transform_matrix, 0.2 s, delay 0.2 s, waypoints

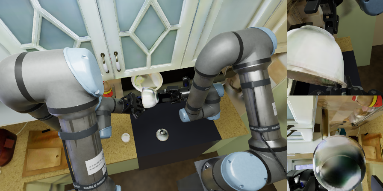R 449 -168 787, 23 93 -27, -6 -26 -96, 87. L 415 -70 747, 8 -80 -59, -98 2 -17, 11. Camera -2 26 1561, 52 -11 -85, -20 -98 0
right matrix: 0.971 -0.064 0.230 0.449 -0.239 -0.264 0.935 -0.168 0.001 -0.962 -0.271 0.787; gripper: 0.087
left matrix: -0.151 -0.985 0.084 0.415 -0.599 0.024 -0.800 -0.070 0.786 -0.171 -0.594 0.747; gripper: 0.011

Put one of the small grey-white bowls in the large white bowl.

right matrix: 0.971 -0.067 0.227 0.447 -0.237 -0.263 0.935 -0.173 -0.003 -0.962 -0.272 0.789
left matrix: -0.145 -0.986 0.087 0.415 -0.598 0.018 -0.801 -0.067 0.788 -0.168 -0.592 0.748; gripper: 0.000
